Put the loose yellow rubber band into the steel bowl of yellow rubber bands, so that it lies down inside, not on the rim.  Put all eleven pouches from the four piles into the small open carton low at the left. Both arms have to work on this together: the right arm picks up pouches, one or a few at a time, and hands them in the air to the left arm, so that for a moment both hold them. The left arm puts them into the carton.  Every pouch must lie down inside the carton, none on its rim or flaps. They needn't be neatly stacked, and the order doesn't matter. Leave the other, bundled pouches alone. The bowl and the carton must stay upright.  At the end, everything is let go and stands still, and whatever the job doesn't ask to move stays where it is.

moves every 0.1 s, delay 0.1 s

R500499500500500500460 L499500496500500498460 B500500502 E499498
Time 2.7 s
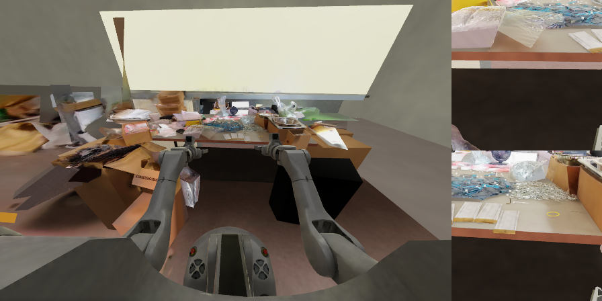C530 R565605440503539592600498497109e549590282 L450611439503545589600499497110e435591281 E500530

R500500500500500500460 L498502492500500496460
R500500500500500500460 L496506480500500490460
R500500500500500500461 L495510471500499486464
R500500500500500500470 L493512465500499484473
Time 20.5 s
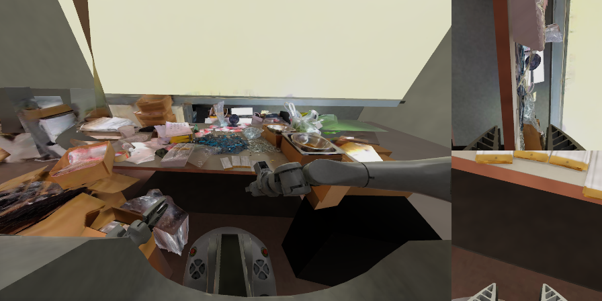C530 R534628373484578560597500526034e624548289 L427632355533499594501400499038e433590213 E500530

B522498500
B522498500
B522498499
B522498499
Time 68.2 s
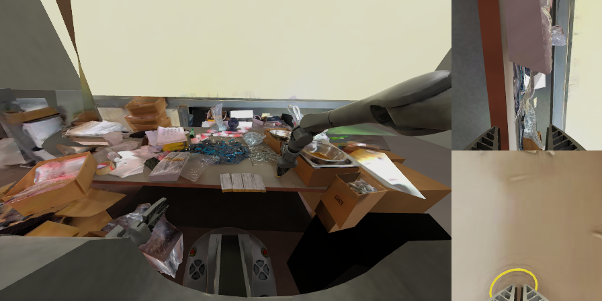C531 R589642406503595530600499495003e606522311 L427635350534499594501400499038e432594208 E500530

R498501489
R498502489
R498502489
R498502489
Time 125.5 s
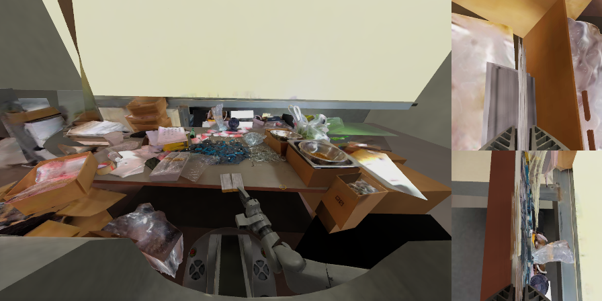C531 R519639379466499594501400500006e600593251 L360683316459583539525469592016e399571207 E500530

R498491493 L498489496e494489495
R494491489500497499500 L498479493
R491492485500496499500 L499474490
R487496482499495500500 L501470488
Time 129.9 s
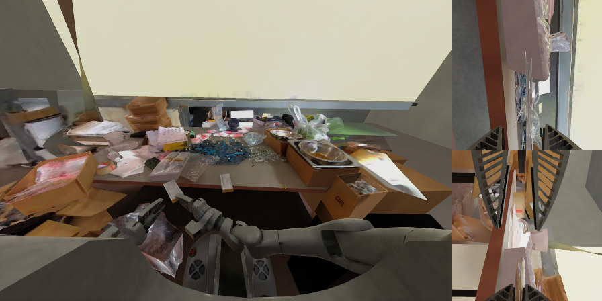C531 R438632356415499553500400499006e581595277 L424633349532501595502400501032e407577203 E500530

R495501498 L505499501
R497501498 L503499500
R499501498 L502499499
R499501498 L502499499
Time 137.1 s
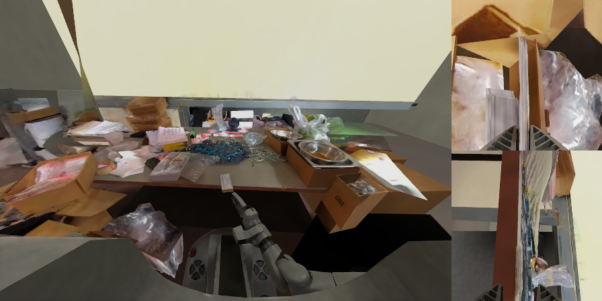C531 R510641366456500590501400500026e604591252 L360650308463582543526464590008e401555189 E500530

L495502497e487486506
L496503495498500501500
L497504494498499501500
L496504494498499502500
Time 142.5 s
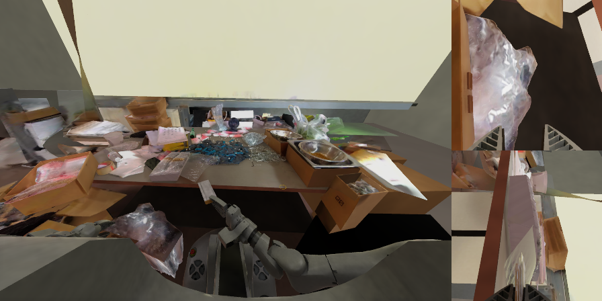C531 R477632355428500570500400500006e604588262 L382640326486568572528433569031e400547186 E500530

R476499498500495500500 L524493516509505494500e513515494
R475499498500495500500 L523493516510505494500
R471500498501495500500 L527491520512506493500
R476500498501496500500 L521495513508504494500
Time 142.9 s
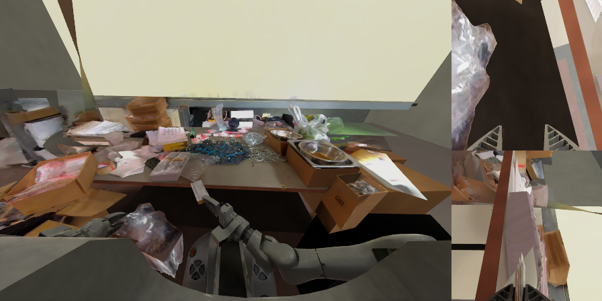C531 R468632355424499565501400500006e600590266 L392636333497557582526421556031e403551185 E500530

R475500498500496500500e488502515 L522496513509505494500
R470500499500495500500e485502518 L529494517513506492500
R479497503501496500500 L520497511509504494500
R477499501500496500500 L520498511509505495500
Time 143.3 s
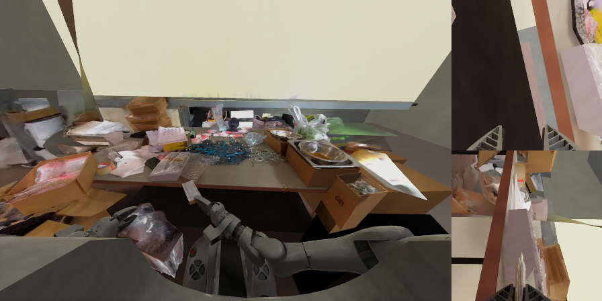C531 R459632356421499561500400499006e594592271 L401634338508545589521412542031e404556187 E500530

R470502500499495500500 L528497514513507493500
R465501500500494500500 L532499515514508491500e505527513
R466500500500494500500 L530500515514508491500e505529517
R470500499500495500500 L528499513514507491500
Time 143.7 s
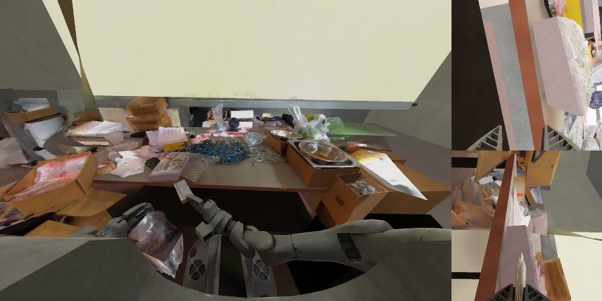C531 R448632357418499557500400499006e588593275 L412633343520527594514404524031e404562191 E500530

R476500498500496500500 L524500511512506493500
R482501498499497500500 L520500510509505495500
R489502498 L511500507505503497500
R492501498 L510500505504503498500
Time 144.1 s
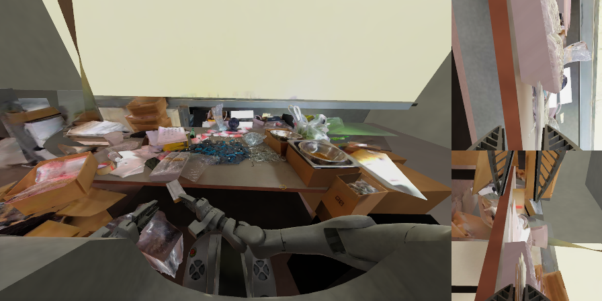C531 R441632357416499554501400500006e583593278 L418633346527512596507401511031e405570197 E500530

R493501499500498500500 L513500504505503497500
R493501499e496498507 L512500505505503497500
R494501499 L510500505504503498500
R494499499 L509501504503503499500
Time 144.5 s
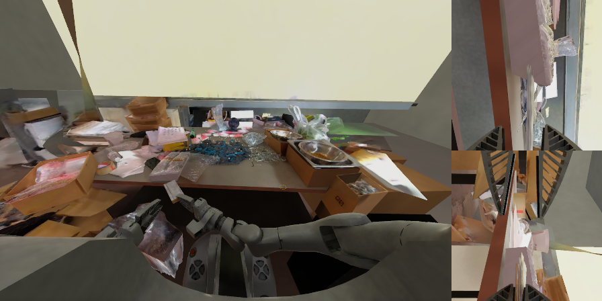C531 R438632356415500552501400500006e581593279 L422633347530505595503400504031e405573201 E500530

R496500500 L508501503502502499500
R496501500500499499500 L508501503502502498500
R494501500 L509500503503502498500
R494501499500498500500 L508501502503502499500
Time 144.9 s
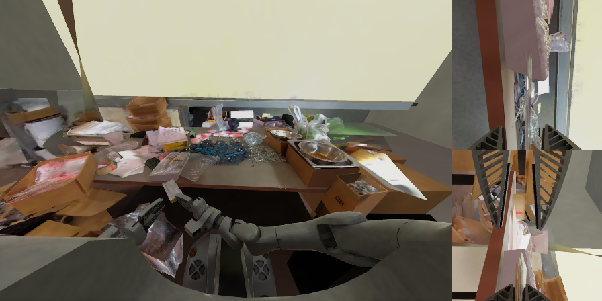C531 R436632357414500552500400500006e580593280 L425633348532500595501400500031e405576204 E500530

R496502497 L505501502
R499501498 L504501501
R499501497 L504500500
R499501498 L504500500
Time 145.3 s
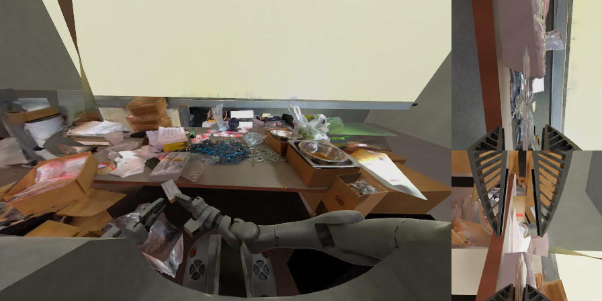C531 R436632357414500551500400500006e579593281 L425633349532499595500400499031e405576205 E500530

R499501498 L504501500
L504501500
L503500500
hold
hold
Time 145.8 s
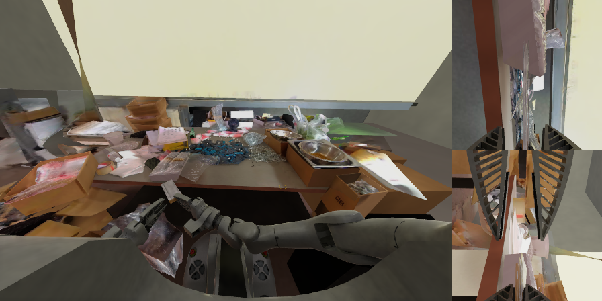C531 R436632357414500551500400500006e579593281 L426633349533499594501400499031e405577205 E500530

hold
L502500506500500500494
L504500511500500500494
L507500521
L508500529
L507498533
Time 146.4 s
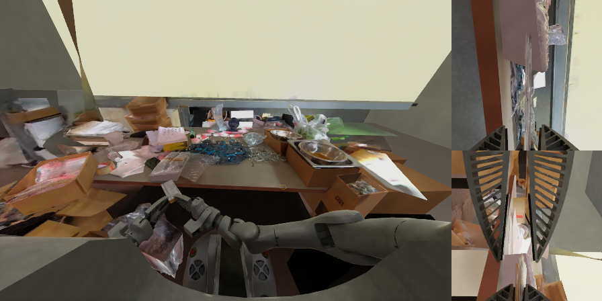C531 R436632357414500551500400500006e579593281 L430633357534500594501400499026e406580210 E500530

L506498534
L503498526
L500498519
L497500510500499500480
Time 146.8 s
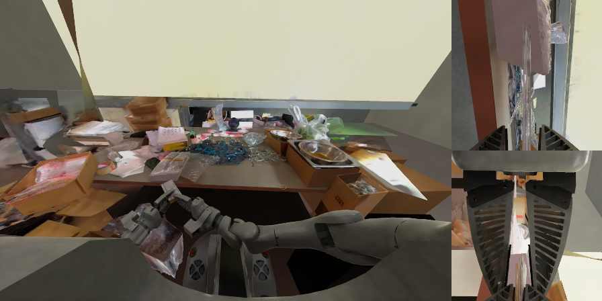C531 R436632357414500551500400500006e579593281 L433633366534499594501400499019e406584215 E500530

L496500504500499500480
L496501501499499500493
L496501501
L496500501
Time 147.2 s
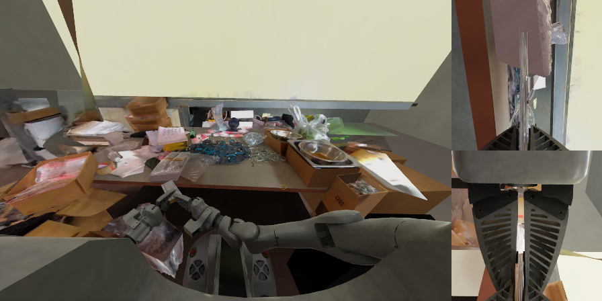C531 R436632357414500551500400500006e579593281 L433633366534500594501400499008e406584216 E500530

L496500501
L496500501
L496500500
L497500500
L497500501
L497500501
L497500501
R500500500500500500522 L497500501
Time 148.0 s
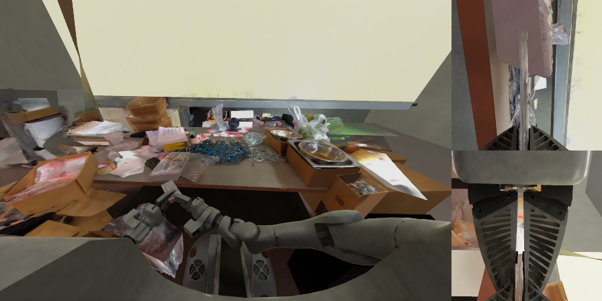C531 R436632357414500551500400500010e579593281 L433633366534500594501400500008e406584216 E500530

R500500500500500500522 L497500501
R501500500500500500513
hold
hold
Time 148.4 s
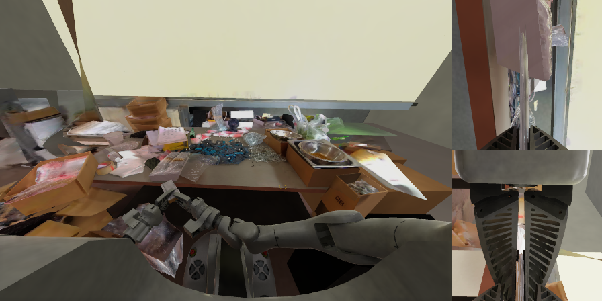C531 R436632357414500551500400500027e579593281 L432633367534500594501400499008e406584215 E500530

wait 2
R505500497 L497500496499499501500
R510500494 L493500494497498502500
R522501490500501500500 L486499487494497503500
R532503488500502499500 L481500482492496505500
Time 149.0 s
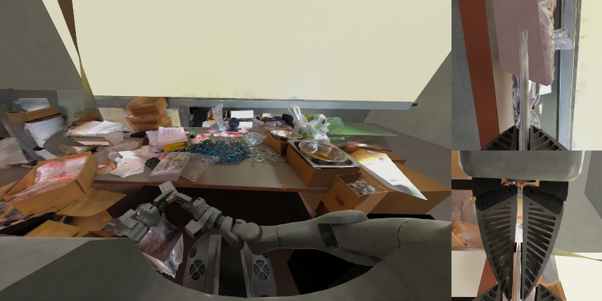C531 R441631354414499551501400500027e585592279 L427633364530507595505400506008e406581210 E500530

R529505490 L486501483493497504500e504489476
R530505496500504499500 L486501483492497504500e505489477
R535504499500507500500 L484501480491497505500
R539506499499507500500 L482500478491496505500
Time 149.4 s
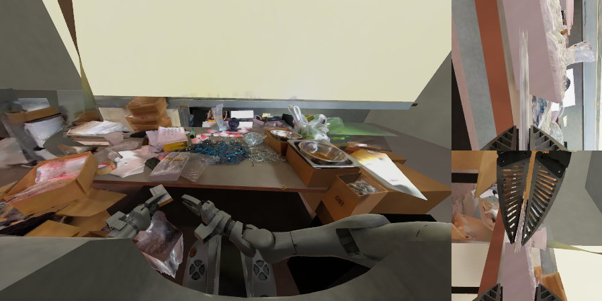C531 R454632352417499556501400499027e593590275 L419633357524520595512402518008e407575201 E500530

R539506501499507500500e521494489 L479501478490495505500
R540506505500508499500 L479501478490496506500
R539506507500509499500 L479501478490496506500
R525505505499506500500 L489500486494497504500
